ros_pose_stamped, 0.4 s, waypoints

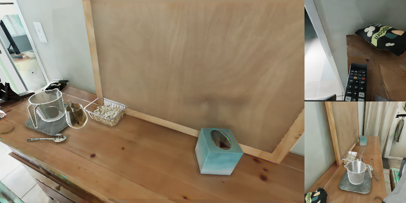R 373 462 31, 90 -3 -43, -4 -100 -1, 73. Camera 71 -577 531, 75 35 -56, 45 -89 4
pose: {position: {x: 0.3730, y: 0.4617, z: 0.0309}, orientation: {x: 0.845, y: -0.022, z: 0.534, w: 0.007}}
gripper: {position: 0.0734}

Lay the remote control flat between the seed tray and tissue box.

pose: {position: {x: 0.3749, y: 0.4659, z: 0.0182}, orientation: {x: 0.849, y: -0.012, z: 0.529, w: 0.002}}
gripper: {position: 0.0655}
